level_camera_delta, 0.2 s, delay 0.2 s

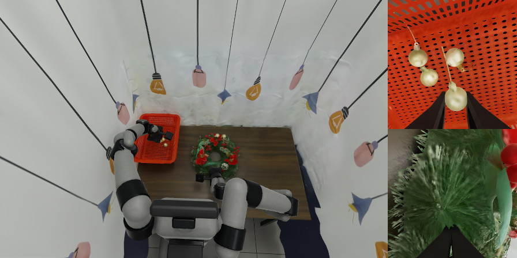R 102 1200 430, -8 73 67, -1 -68 74, 0. L -222 1172 612, 13 99 -2, -29 2 -96, 22. Camera 1244, -1 86 51, 100 1 0

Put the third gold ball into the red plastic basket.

R501511489496500500500 L503518503503502499486
